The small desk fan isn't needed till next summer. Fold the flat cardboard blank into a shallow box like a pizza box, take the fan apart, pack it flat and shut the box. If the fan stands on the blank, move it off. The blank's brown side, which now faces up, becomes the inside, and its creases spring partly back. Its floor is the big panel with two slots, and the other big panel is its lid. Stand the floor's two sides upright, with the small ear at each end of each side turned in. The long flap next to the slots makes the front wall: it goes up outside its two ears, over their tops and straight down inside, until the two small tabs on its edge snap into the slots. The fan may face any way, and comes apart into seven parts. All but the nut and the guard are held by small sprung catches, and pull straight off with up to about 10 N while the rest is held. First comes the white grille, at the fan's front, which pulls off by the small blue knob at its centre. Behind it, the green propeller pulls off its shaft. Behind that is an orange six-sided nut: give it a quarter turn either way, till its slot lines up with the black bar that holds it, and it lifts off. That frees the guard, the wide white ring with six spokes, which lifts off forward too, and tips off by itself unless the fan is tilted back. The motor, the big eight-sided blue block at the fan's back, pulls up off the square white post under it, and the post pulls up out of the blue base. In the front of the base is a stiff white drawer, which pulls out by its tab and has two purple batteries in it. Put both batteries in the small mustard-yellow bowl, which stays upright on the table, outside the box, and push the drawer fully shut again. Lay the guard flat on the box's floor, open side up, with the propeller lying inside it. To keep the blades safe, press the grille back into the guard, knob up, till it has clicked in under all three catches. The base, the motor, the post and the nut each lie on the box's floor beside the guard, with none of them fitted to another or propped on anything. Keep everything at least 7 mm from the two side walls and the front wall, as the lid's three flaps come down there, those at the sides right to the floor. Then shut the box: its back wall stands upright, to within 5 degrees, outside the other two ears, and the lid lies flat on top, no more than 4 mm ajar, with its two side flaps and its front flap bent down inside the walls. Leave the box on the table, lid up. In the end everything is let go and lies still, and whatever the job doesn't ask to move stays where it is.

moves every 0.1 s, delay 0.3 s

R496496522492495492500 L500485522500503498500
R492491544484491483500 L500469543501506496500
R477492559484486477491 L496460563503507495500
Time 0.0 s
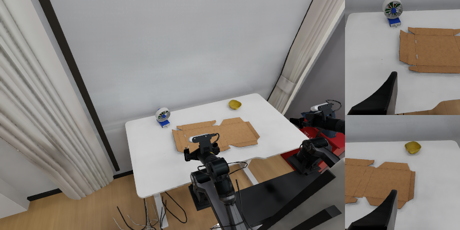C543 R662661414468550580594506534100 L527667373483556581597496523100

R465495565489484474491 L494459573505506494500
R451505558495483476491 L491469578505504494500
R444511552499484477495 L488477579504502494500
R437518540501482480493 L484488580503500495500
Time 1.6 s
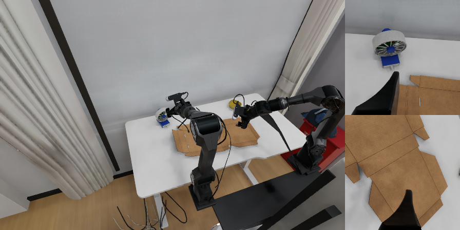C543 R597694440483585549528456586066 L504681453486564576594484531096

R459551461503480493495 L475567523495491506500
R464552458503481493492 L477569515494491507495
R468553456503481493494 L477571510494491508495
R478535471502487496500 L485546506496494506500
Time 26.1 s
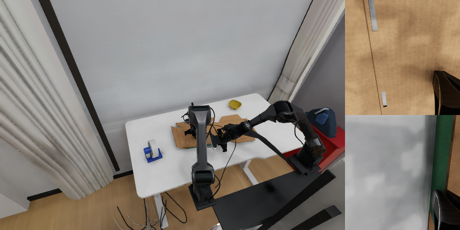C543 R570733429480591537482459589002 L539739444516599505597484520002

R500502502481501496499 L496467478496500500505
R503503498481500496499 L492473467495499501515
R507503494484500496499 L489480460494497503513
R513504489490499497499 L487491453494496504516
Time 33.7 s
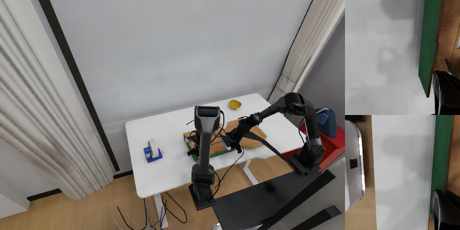C543 R587732415484599501468494595002 L537734400500600498594501535000

R509507495499501497499 L501501512
R508507495499501497499 L501502511
R508507495499501497499 L501502512
R508507495499501497499 L501501512
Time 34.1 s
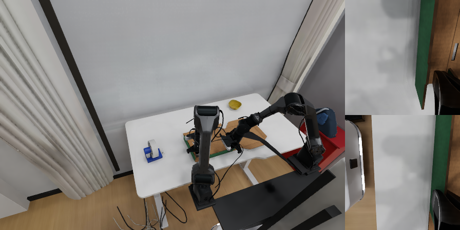C543 R587732415484599501468494595002 L537734405500600499594501535000

R509507495499501497499 L501501512
R509507495499501497499 L501501512
R509507495499501497499 L501502509
R508507495499501497499 L501502506
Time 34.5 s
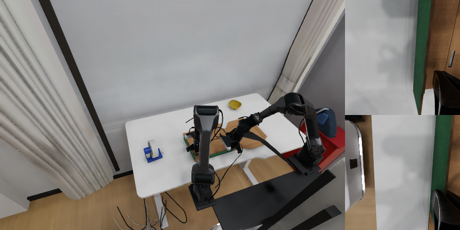C543 R587732415484599501468494595002 L536734408500600498594501535000

R508507495499501497499 L502502504
R509507495499502497499 L502502503
R509507495499501497499 L502501504
R508507495499501497499 L502501504
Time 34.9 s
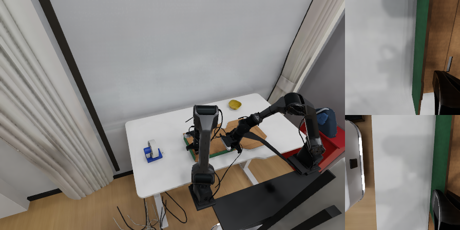C543 R587732415484599501468494595002 L536734409500600498594501535000

R508507495499501497499 L502501503
R509507495499501497499 L501501502
R509507495499501497499
R508507495499501497499
R509507495499501497499 L497489508
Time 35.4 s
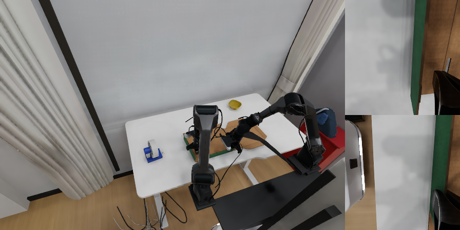C543 R587732415484599501468494595002 L536734410500600498594500535000

R509507495499501497499 L493478516
R509507495499501497499 L491476528501500499514
R508507495499501497499 L491479536501501499513
R508507495499501497499 L492485532501501500509
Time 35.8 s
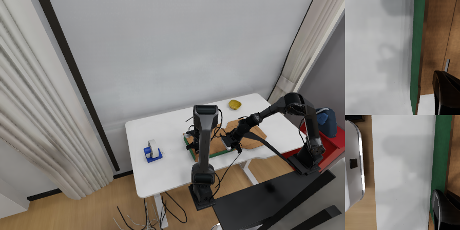C543 R587732415484599501468494595002 L536733411500600498594500535000

R509507495499501497499 L493491532500501500520
R509507495499502497499 L493495534499500500520
R508507495499501497499 L492496538499500500509
R508507495499501497499 L492496540499500500520
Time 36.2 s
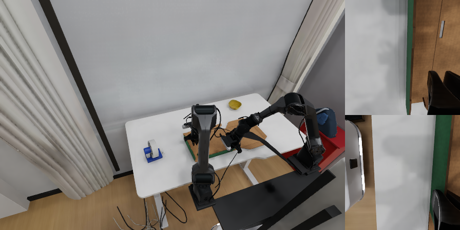C543 R587732415484599501468494595002 L533727423501600500594499535018

R508507495499501497499 L492496540499500500520
R508507495499501497499 L492496539499501500509
R509507495499501497499 L492496539499501500516
R509507495499502497499 L492497539499501500516
